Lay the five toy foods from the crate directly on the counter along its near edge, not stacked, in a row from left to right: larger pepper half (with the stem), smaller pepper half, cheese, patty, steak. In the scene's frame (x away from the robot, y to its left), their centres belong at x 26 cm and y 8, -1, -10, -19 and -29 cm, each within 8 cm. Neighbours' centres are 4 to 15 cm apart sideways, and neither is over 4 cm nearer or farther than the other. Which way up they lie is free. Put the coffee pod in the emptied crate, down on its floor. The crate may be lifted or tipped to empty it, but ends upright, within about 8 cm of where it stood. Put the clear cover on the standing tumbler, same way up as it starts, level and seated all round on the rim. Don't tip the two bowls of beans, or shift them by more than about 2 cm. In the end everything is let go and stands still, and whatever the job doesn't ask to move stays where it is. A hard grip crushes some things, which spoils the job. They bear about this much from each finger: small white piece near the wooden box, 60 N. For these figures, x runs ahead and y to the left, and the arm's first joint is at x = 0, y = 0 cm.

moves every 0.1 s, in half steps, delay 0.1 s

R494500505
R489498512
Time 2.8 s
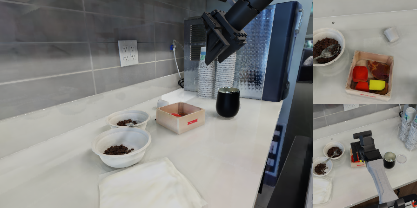C518 R537516375446567551569501572073

R477512525501490486492
R464528538502478474492
R462558549504458451491
R466578549507442436500
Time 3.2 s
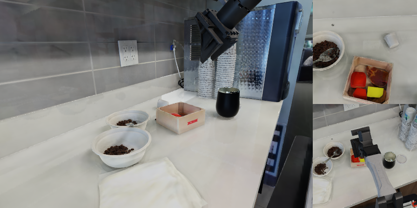C518 R533516380448569550566495575062

R465580554511424431490
R464578556513412432500
R463574560512404437490
R464574563509398440500
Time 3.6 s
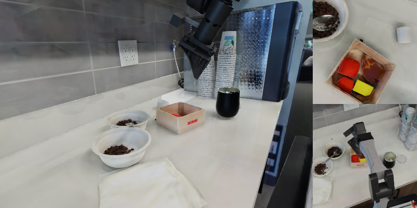C518 R528528390461585536531476592050

R466576559504392444493
R467576558499390447500
R484574538492388454500
R499570519486390458500
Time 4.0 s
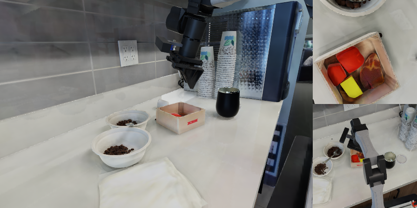C518 R524539398475595518474476594043

R504550508487420473500
R496530512494452488500
R496520509497476498500
R500518503495488496500
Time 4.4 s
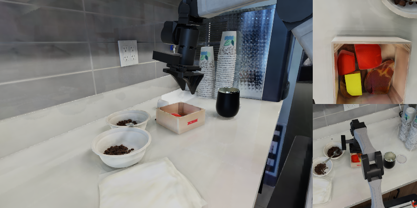C518 R523544400485599506439486578043

R504522501492494497500
R506522499492498497500
R506520499494500498500
R504516498
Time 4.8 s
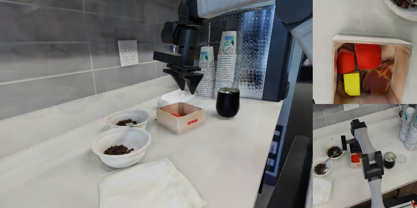C518 R523544400484599505436486575043

R504510495
R502508497
R502508497
R502508497
